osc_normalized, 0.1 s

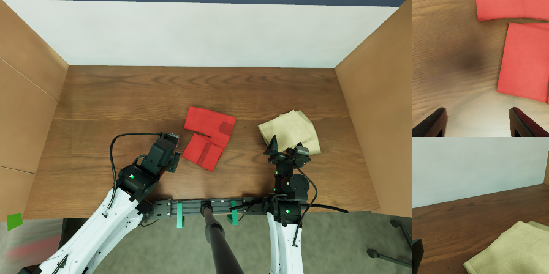R 234 -303 197, 96 -25 -10, -26 -96 -12, 99. L 217 142 147, 53 -13 -84, -33 -94 -6, 48. Camera 65 30 785, 32 -4 -95, -3 -100 4

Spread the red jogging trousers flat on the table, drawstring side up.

[0.000, 0.000, 0.000, 0.000, 0.000, 0.000, -1.00, -0.009, -0.035, -0.024, 0.031, 0.083, -0.033, 0.26]
